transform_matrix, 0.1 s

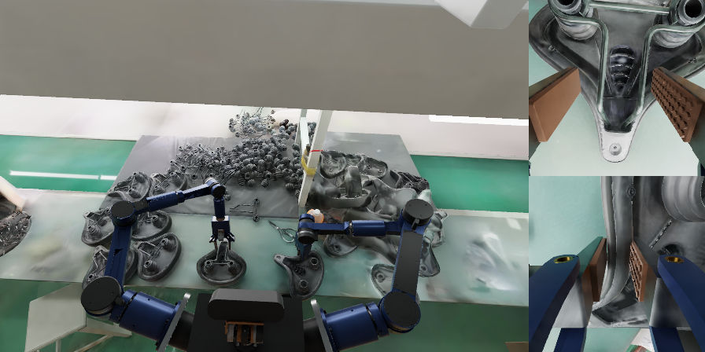R 308 -224 84, -11 -7 -99, -91 -40 13, 18. L 317 171 118, -44 -3 -90, -11 99 3, 58. Camera -78 -25 1224, 62 1 -79, 4 -100 3
right matrix: 0.407 -0.906 -0.114 0.308 -0.913 -0.402 -0.071 -0.224 0.018 0.133 -0.991 0.084; gripper: 0.018
left matrix: -0.889 -0.113 -0.444 0.317 -0.114 0.993 -0.026 0.171 0.443 0.027 -0.896 0.118; gripper: 0.058

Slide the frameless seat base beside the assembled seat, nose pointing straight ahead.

right matrix: 0.190 -0.974 -0.127 0.312 -0.982 -0.186 -0.043 -0.210 0.018 0.133 -0.991 0.085; gripper: 0.000
left matrix: -0.865 -0.362 -0.346 0.365 -0.349 0.931 -0.102 0.154 0.359 0.032 -0.933 0.118; gripper: 0.064
